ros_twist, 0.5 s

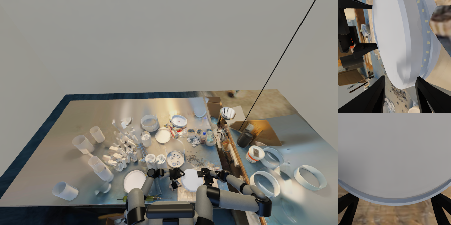R 289 -257 29, -2 49 -87, 100 3 -1, 89. L 315 -95 71, 6 -84 -54, -3 54 -84, 38. Camera -85 -7 1234, 69 1 -72, -1 -100 -2

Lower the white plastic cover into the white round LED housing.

right_twist: {linear: {x: 0.002, y: -0.003, z: 0.001}, angular: {x: 0.00, y: 0.00, z: 0.00}}
right_gripper: {position: 0.090}
left_twist: {linear: {x: -0.001, y: -0.009, z: 0.030}, angular: {x: -0.35, y: -0.03, z: 0.00}}
left_gripper: {position: 0.010}
